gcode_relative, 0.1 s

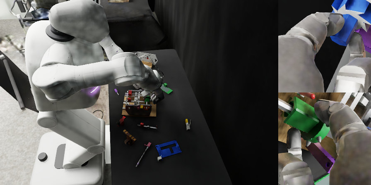R 411 3 102, -48 10 -87, -85 16 49, 30, tips -47 -75 198, -44 -113 198, -24 -78 97, -5 -82 91, 16 -87 80. L 426 124 93, 29 -93 21, 42 -7 -90, 14, tips -41 84 193, -43 108 195, -25 77 99, -5 79 94, 14 83 85. Camera 259 -829 1058, 8 68 -73, 99 -12 0

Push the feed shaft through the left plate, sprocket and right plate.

T1 G91 G1 X2.5 Y0.0 Z4.9 A0.0 B0.0 C0.0 S33.7
T2 G91 G1 X0.0 Y0.0 Z0.0 A0.0 B0.0 C0.0 S0.0
